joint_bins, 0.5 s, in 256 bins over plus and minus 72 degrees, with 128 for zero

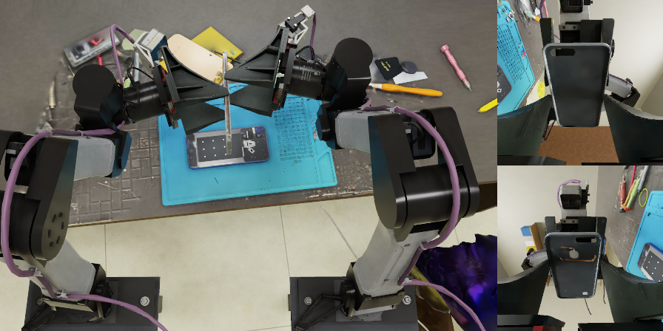R joints 8 111 45 64 -70 90, 339 -6 176, 20 98 -1, -2 0 -100, 80. L joints -8 102 33 70 64 -91, 309 16 176, 31 -95 0, 2 1 100, 81. Camera -1 0 852, 29 -4 -96, 0 -100 5

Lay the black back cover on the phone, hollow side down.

128 128 128 128 128 129 255 128 128 128 128 128 128 200
